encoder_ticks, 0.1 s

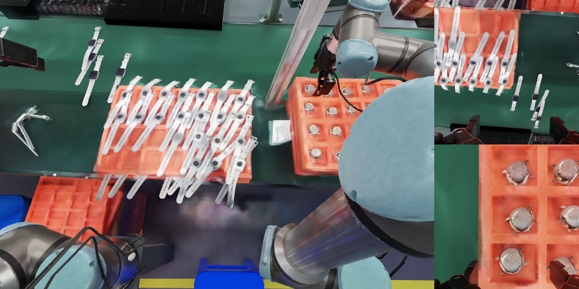R joints 74 -76 106 -123 -89 -104, 571 -329 112, 5 -1 -100, -100 3 -5, 87. L joints 73 -127 111 -102 -82 -15, 368 370 416, 49 0 -87, -1 100 0, 88. Camera 76 -5 737, 39 1 -92, 1 -100 -1
2888,1182,3255,652,1030,860,87,2882,604,3313,884,1114,1874,88

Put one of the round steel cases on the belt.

2890,1185,3257,647,1029,862,47,2882,604,3313,884,1114,1874,88
